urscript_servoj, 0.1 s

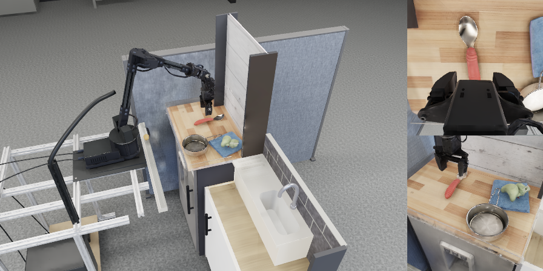R joints 14 20 11 4 57 12, 336 87 71, 1 -1 -100, -2 -100 1, 56. Camera -13 -979 878, 23 73 -65, 95 -31 -1
servoj([0.2520, 0.3472, 0.1947, 0.0658, 1.0009, 0.2121])
rq_move(1)

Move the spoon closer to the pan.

servoj([0.2579, 0.3591, 0.2088, 0.0701, 0.9768, 0.1298])
rq_move(0)
